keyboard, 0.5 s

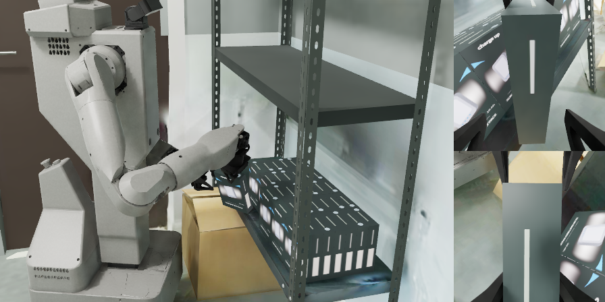R 23 709 1662, -7 89 46, 61 -33 72, 37. L -38 765 1746, 80 21 -57, -60 35 -72, 71. Camera 889, 0 34 94, 100 0 0

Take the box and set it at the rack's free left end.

R> a14 r1 w12 x15 L> d11 f4 s8 x49
